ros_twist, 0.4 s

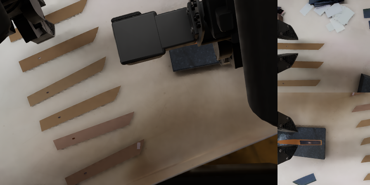R 397 -46 62, 0 0 -100, 98 21 0, 30. L 429 204 41, 1 0 -100, -93 -38 0, 32. Camera 302 21 708, 3 7 -100, -1 -100 -7

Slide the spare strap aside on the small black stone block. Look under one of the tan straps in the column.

right_twist: {linear: {x: 0.000, y: -0.001, z: 0.000}, angular: {x: 0.00, y: 0.00, z: 0.00}}
right_gripper: {position: 0.029}
left_twist: {linear: {x: 0.000, y: -0.002, z: 0.001}, angular: {x: 0.00, y: 0.00, z: 0.00}}
left_gripper: {position: 0.030}
